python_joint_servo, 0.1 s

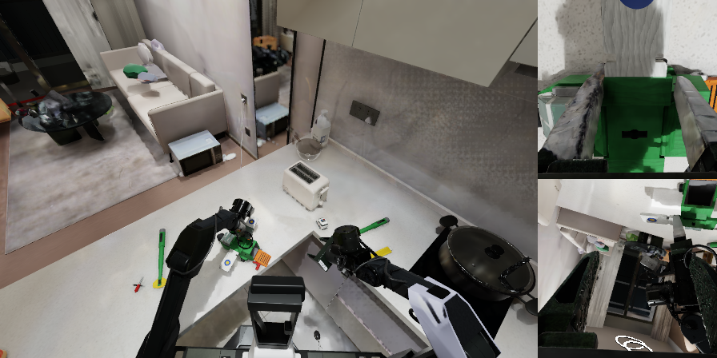R joints 30 85 -54 4 3 155, 328 -141 246, 59 45 -67, -73 65 -21, 65. L joints -24 131 -104 33 6 0, 466 133 89, 35 -13 -93, -39 -92 -2, 54. Camera -50 2 966, 70 3 -72, 4 -100 0
right.servo_j([0.518, 1.483, -0.941, 0.074, 0.057, 2.708])
right.gripper.move(0.065)
left.servo_j([-0.427, 2.294, -1.824, 0.574, 0.098, 0.006])
left.gripper.move(0.054)

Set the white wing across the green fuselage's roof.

left.servo_j([-0.413, 2.332, -1.875, 0.616, 0.073, 0.001])
left.gripper.move(0.041)
